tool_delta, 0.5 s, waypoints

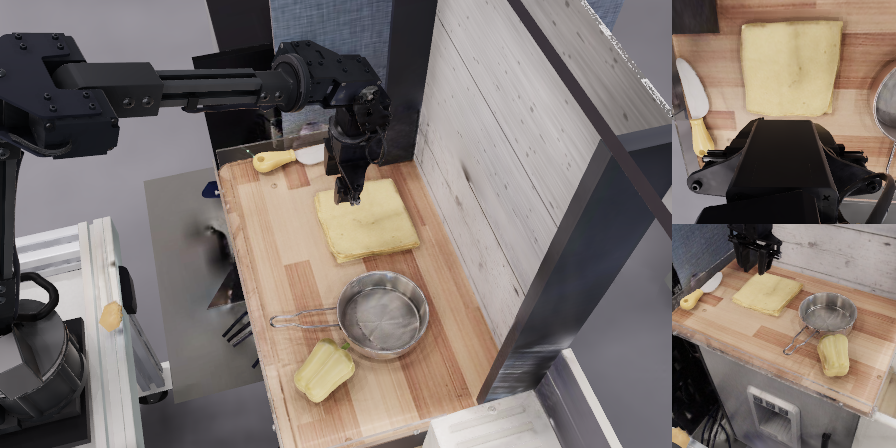R 4 580 467, -9 99 8, 26 10 -96, 36. Camera 673, 0 82 58, 100 0 0

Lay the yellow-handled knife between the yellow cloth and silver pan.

R437394568519510497499
